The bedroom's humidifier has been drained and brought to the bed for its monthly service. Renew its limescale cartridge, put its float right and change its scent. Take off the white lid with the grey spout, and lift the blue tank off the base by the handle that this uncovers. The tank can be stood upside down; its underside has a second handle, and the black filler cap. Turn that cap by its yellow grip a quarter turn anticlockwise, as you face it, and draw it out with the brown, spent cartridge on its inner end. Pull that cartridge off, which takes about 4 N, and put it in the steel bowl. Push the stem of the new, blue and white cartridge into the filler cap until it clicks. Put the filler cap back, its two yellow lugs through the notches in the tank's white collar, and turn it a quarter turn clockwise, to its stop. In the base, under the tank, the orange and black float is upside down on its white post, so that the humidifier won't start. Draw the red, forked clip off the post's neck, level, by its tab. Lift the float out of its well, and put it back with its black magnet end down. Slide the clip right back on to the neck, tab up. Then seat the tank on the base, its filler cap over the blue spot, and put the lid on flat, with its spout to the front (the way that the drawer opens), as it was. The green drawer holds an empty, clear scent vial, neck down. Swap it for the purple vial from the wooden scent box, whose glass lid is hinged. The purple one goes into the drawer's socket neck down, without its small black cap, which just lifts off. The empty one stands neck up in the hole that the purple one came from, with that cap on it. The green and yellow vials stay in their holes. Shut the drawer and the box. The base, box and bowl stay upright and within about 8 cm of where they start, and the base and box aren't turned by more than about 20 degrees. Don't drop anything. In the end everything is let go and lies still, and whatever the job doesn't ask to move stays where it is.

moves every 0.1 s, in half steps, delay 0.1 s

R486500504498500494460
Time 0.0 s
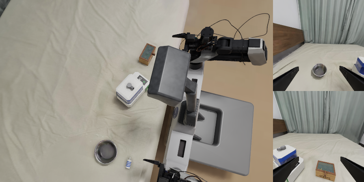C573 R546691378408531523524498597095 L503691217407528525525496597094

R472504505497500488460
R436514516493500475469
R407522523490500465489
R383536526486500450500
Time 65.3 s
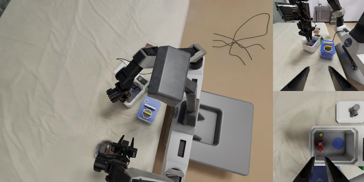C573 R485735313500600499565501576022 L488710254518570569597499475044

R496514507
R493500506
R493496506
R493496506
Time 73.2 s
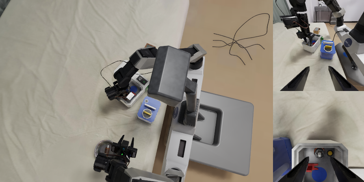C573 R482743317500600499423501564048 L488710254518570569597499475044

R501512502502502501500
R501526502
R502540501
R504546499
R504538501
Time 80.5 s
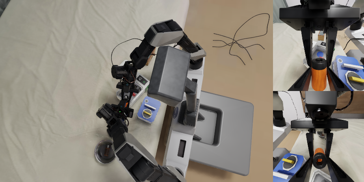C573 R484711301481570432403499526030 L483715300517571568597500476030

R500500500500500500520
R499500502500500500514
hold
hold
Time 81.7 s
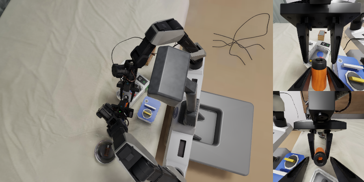C573 R485709303481570431403499525048 L483715300517571568597498477030

R503470526 L500498500491458459490
R498476517 L500494500487440444490
R498486507 L500494500484430434490
R499494502 L500496500483426430490
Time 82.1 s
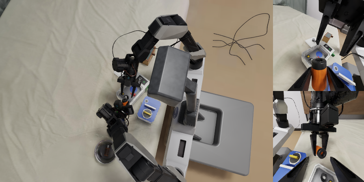C573 R486705307481570431403499526048 L484715300517571568595471506030

L500498500483426430490
L500498500483426430490
L500496500483426430490
L500496500482426428490
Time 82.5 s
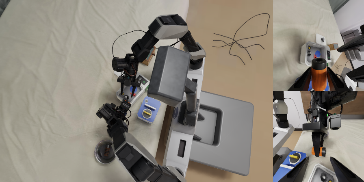C573 R486704307481570431403499526048 L484716300518572568541432561030

L500496500483426430490
L500496500483426430490
L498496501483426430490
L499494502483424430490
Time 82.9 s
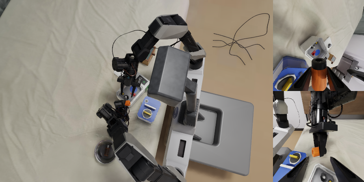C573 R486704307481570431403499525048 L484716300518571568465441572030

L499494502483428432490
L499494502486430433490
L498494501487442445490
L500496500490454457490
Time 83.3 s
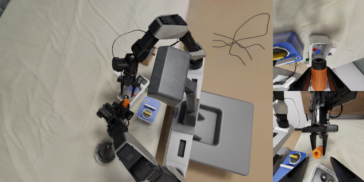C573 R486704307481570431403499525048 L484716300518571568412481543030

L500498500492470471490
L500502500495482483490
L500502500498492492490
hold
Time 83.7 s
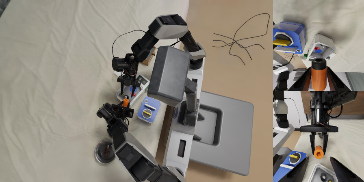C573 R486704307481570431403499525048 L484715300518571568403501525030

hold
hold
R503514487498498499500
R503526474497496497500
R497534468
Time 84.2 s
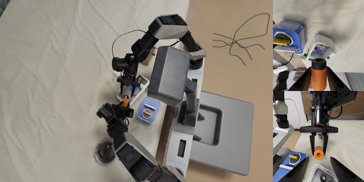C573 R485705306481569430403499525048 L484715300518571568403501524030

R496538464499500498500
R496528470
R500520477
R503514487501498498488
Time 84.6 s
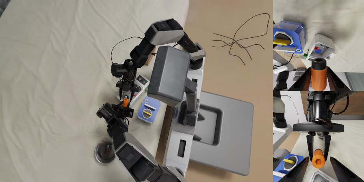C573 R484710301481569430403499525048 L484715300518571568403501524030

R502508493501498498488
R503504495500500500493
R503502495
R503502495
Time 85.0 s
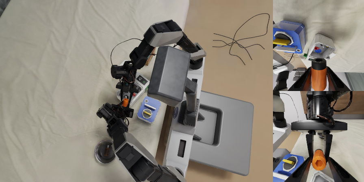C573 R484711301482569430403500525037 L484715300518571568403501524030

R503500495
R501500498499500498483
R502500499500500500483
R502500499500500500490
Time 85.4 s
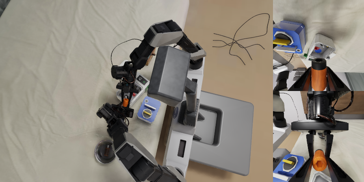C573 R484711300482569430403500525030 L484715300518571568403501524030

R500500500500500500490
R500500500500500500490
R500500500
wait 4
L500500500500500500520
L500500500500500500520
L500500500500500500514
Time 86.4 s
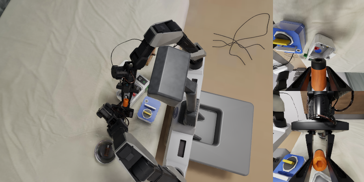C573 R484711300482569430403500525030 L484715300518571568403501524040

hold
hold
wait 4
R503490512 L496486486
R506480523 L491472474
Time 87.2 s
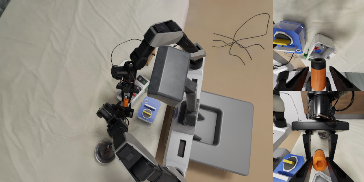C573 R484711300482569430403500525029 L484715300518571568403501525048

R502478529504504499490 L490460465502502501500
R494482531508508498490 L488456464504504505500
R494504522517510493490 L500472469501512510480
R494518514524512489490 L507486473498522515480
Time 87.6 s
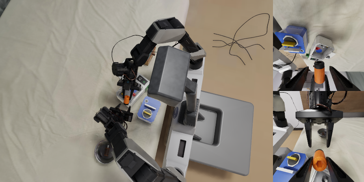C573 R486709304482571432403501526030 L484711295519572567404500527048

R494534516535520482490 L532502473495546526488
R495546520543524476490 L549512468494564537500
R494550522549526474490 L560516461491576544500
R491552521549526474490 L566514459490582548500
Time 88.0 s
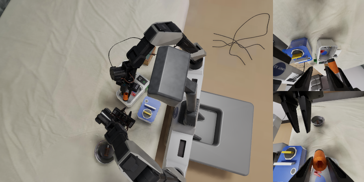C573 R483715310483589458410504544029 L489711288524579556423480561029

R495554518547526475490 L566514459491586550500
R495558520547524475490 L566514459493586550500
R495566518536518480490 L564512462493584550500
R494576514527514484490 L563510464495582549500
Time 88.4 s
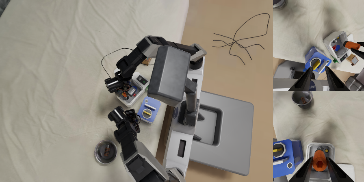C573 R482723315493599491421500562029 L500716279521591536482468593029

R501566510516506489490 L553506473497570540500
R501550504507500494490 L547506475496558532500
R499524504 L531504483498538521500
R497508505 L524500489499524513500
